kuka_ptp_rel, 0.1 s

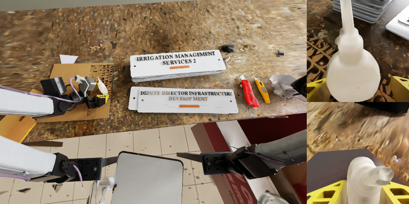R joints -54 124 73 9 1 0, 322 -752 33, 43 -62 -66, -81 -58 2, 31. L joints 10 107 30 26 55 39, 335 229 23, 50 -75 -44, -81 -58 9, 67. Camera 60 -2 557, 37 -2 -93, -4 -100 1

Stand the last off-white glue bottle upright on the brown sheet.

R: PTP_REL {A1 0.06, A2 -0.06, A3 -0.05, A4 -0.04, A5 0.00, A6 -0.03}
R: GRIP(44.4)
L: PTP_REL {A1 -0.02, A2 0.06, A3 0.06, A4 -0.03, A5 0.00, A6 -0.05}
L: GRIP(67.7)
